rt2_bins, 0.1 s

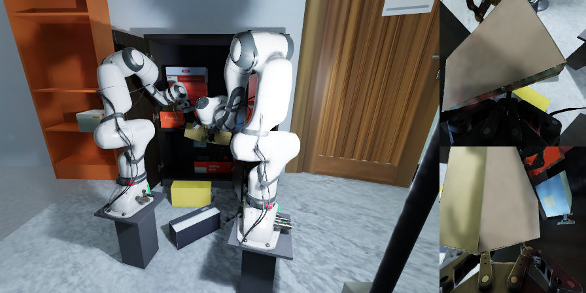R 442 23 558, 73 4 -68, 65 -33 68, 57. L 520 189 548, -18 -42 -89, -72 67 -18, 0. Camera -730 -333 921, 91 26 -33, 27 -96 1

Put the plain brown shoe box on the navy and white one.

0 123 128 119 127 126 127 95 125 128 119 129 128 128 255
